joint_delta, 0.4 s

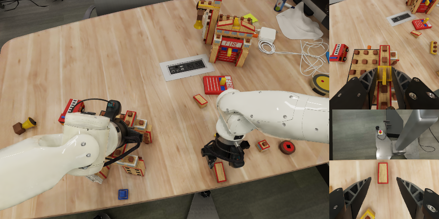R joints 20 -37 -53 -100 -14 -47 48, 320 -277 65, -26 1 -97, 6 100 0, 59. L joints 3 -54 5 -111 -135 30 63, 451 10 186, 46 -21 -86, -41 -91 0, 31. Camera 171 -46 744, 50 -12 -86, -24 -97 0

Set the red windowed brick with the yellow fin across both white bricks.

R500500500500500500500499 L504499503502506499496470
